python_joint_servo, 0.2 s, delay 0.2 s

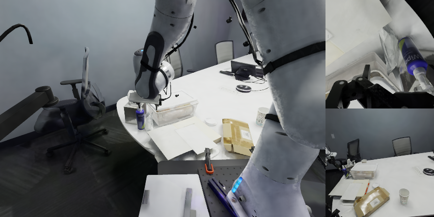R joints 54 33 -20 -124 -14 169 62, 519 334 201, 31 -2 -95, 19 98 4, 88. Camera -267 304 670, 86 -5 -51, -6 -100 0
arm.servo_j([0.939, 0.582, -0.343, -2.172, -0.250, 2.954, 1.083])
arm.gripper.move(0.088)

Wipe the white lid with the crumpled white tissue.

arm.servo_j([0.962, 0.576, -0.362, -2.171, -0.278, 2.916, 1.081])
